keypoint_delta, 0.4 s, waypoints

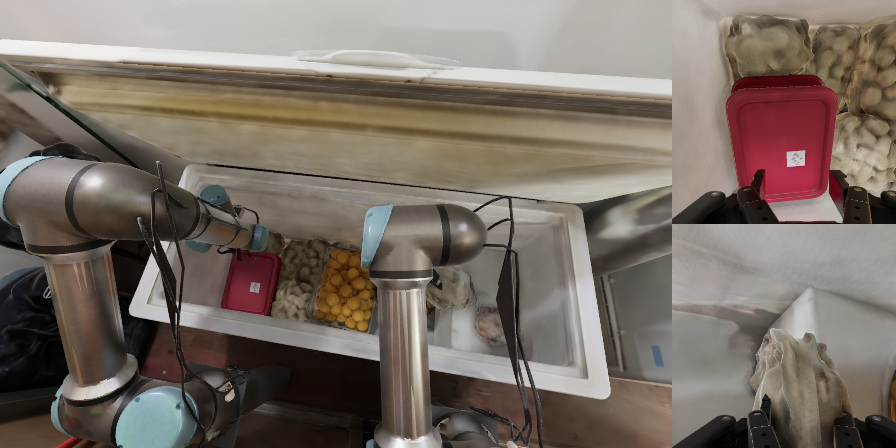R 282 1106 196, 75 40 -52, -43 90 8, 44. L -424 1056 325, -4 96 -28, 99 -1 -17, 60. Camera 1456, -6 92 38, 100 7 0

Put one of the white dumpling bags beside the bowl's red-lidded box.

R440537534495556542522488536 L500500500505500499496500501
